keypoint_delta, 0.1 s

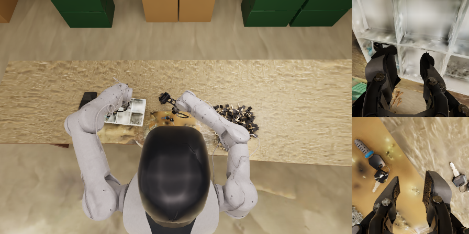R -13 1104 437, -27 95 18, 56 0 83, 34. L -367 1081 440, -30 95 5, 95 31 -9, 30. Camera 1160, -1 94 33, 100 1 0

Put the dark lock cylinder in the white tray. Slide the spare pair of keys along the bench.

R508499505497500512517501507 L531502506504499515511504511
